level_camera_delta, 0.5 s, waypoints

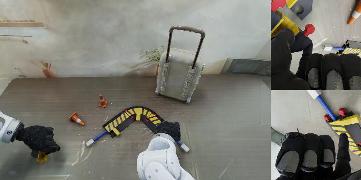R 99 627 286, -21 97 12, -53 -1 -85, 55, tips -12 -127 204, -6 -191 198, 3 -134 103, 12 -132 88, 23 -131 82. L -365 632 262, -15 99 0, 96 14 25, 27, tips -33 142 187, -30 173 181, -32 128 99, -19 132 92, -5 139 85. Camera 700, -2 74 67, 100 2 0

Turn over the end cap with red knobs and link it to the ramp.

R488450489531472548498t501499500i500500500 L614447509474484444473t500500500
